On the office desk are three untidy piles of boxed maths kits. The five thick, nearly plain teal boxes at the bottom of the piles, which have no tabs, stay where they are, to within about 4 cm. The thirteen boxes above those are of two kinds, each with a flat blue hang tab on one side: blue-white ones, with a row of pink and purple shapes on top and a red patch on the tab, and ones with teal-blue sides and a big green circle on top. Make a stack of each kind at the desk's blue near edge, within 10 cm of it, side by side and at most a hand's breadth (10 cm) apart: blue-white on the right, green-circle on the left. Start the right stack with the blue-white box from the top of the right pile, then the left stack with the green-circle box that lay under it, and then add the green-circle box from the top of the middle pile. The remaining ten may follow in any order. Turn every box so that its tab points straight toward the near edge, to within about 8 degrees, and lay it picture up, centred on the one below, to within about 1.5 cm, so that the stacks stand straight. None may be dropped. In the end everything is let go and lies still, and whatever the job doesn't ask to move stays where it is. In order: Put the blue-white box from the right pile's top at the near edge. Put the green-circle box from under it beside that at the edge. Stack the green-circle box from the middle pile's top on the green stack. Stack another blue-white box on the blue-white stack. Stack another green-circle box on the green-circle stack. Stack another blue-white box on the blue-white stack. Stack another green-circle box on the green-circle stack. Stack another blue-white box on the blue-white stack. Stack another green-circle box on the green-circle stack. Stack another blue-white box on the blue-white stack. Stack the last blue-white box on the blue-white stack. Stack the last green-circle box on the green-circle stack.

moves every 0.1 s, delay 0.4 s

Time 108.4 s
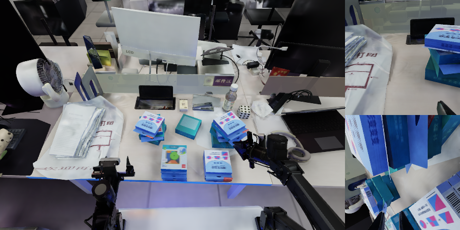C551 R567674352444549567518586452014 L434678339493514599599512505088

R516492509506493501500
R512492507506494501500
R509493506505495501500
R507493506505495501500
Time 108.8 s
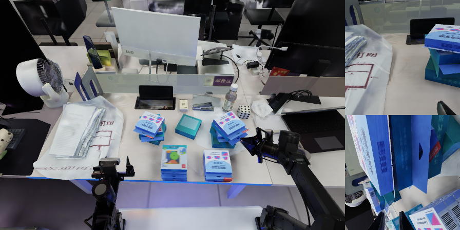C551 R576674356439546565518588456014 L434678339493514599599512505088

R506493505505495501500
R505494505505496501500
R505494504504496501500
R505493505504496500500
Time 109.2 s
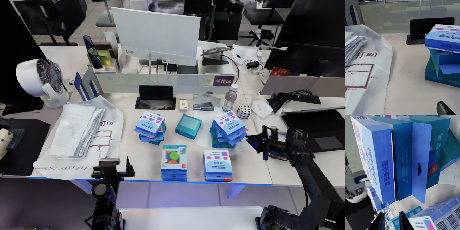C551 R581674359437544564519589458014 L434678339493514599599512505088

R505493504504497500500
R502493503504497501500
R499493502504497501500
R498493502504497501500
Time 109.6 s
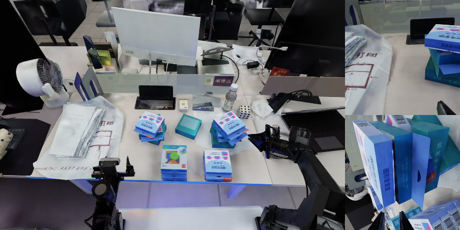C551 R585674361435543563519589460014 L434678339493514599599512505088

R498494502504498501500
R498493502504498501500
R499494502504498501500
R499495501503499500500
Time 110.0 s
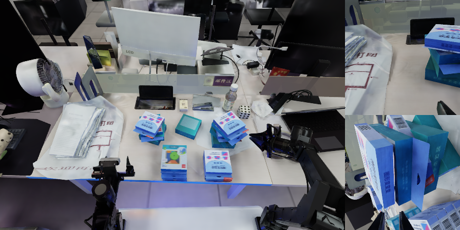C551 R586674361434542562520589460014 L434678339493514599599512505088

R500497501
R500498501
hold
hold
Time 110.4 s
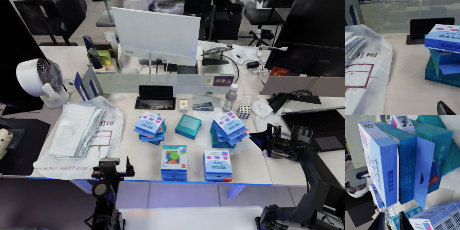C551 R585673361433541562519590462014 L434678339493514599599512505088

hold
R494504504
R489509509500500501500
R487513512
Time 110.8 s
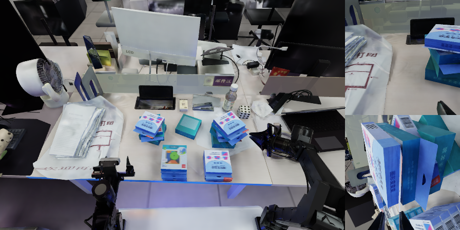C551 R586672362433540563520591463014 L434678339493514599599512505088

R490515513
R490513515
R491512516
R492511515
R494510513
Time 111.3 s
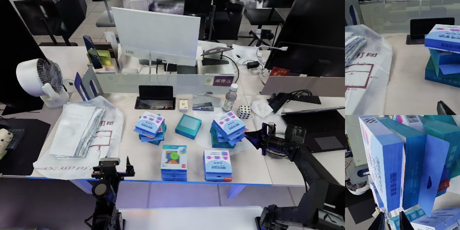C551 R580675364431538562519592465014 L434678339493514599599512505088

R498507508498502500485
R501504504499502500485
R503502502
R503501502
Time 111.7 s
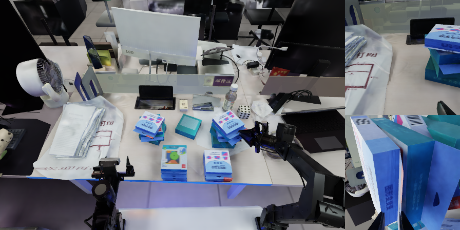C551 R576678369431538562519592465014 L434678339493514599599512505088

R503491501
R503480500
R502463501504502500499
R501453501507501503499
